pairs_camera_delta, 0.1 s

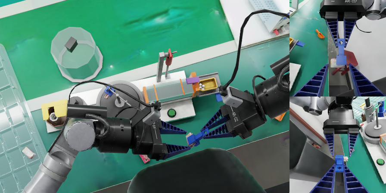R 154 93 914, -82 46 34, -13 -73 67, 19. L 107 114 936, 97 6 25, 13 71 -69, 50. Camera 1119, 0 -23 -97

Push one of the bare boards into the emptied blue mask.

R: rotation rx=+0.0 ry=-0.1 rz=+0.0 grip=-19 | L: position x=-10 y=+3 z=+0 rotation rx=-0.2 ry=-0.4 rz=+0.3 grip=+1
